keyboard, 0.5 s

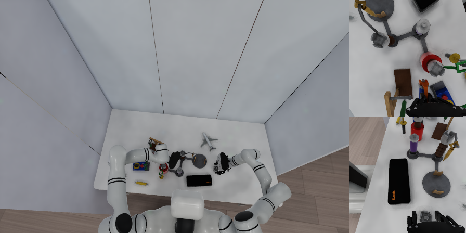R 257 1286 287, -38 93 0, 1 1 100, 50. L -125 1221 345, -17 97 20, -49 9 -87, 8. Camera 1349, -1 89 46, 100 1 0

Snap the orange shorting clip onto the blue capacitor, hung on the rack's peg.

R> d12 f1 w1 l4 L> d10 f11 w10 q4 x8
